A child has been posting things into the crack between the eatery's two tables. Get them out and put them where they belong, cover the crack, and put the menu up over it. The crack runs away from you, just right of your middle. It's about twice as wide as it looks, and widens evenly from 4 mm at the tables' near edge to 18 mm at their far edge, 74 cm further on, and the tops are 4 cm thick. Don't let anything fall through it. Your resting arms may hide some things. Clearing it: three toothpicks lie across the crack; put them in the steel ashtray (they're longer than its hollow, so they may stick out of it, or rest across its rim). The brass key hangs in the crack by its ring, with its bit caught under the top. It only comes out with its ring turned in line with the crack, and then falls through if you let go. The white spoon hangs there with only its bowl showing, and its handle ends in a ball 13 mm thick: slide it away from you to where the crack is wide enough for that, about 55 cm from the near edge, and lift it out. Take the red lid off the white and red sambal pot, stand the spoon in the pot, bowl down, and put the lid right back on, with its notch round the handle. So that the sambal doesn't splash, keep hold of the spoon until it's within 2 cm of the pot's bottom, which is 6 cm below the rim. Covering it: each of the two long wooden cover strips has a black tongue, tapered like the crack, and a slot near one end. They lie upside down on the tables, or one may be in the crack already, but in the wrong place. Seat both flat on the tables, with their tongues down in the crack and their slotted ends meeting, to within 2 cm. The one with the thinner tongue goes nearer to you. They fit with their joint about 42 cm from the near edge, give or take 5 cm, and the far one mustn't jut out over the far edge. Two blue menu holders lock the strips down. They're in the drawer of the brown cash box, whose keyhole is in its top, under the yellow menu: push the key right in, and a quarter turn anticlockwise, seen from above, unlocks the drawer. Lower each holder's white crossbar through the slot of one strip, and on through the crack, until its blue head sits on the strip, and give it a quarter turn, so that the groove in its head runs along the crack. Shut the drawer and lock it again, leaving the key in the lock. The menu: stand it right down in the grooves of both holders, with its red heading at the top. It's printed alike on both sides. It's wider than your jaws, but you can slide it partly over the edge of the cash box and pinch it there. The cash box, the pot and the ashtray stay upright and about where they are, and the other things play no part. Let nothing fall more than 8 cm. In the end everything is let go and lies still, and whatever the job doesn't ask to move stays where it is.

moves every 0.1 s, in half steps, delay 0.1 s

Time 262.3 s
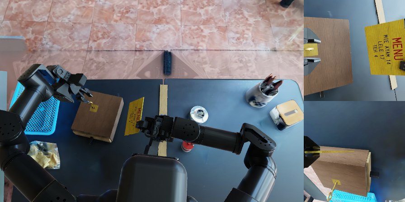C566 R482767342448580530418443507002e589708296 L419761373550585482467500406025e382689303

R565496498497496462499e506450521
R567498498495496460499e502450522
R567500498495494460499
R563502501497494462499
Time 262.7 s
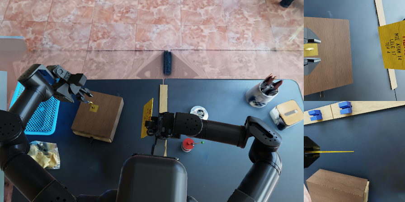C566 R495767341471592525405469506002e590701300 L419761373550585482467500406025e382689303

R537502501498496478499
R531504501499498482499
R538508499498498476499
R536510498496496476499
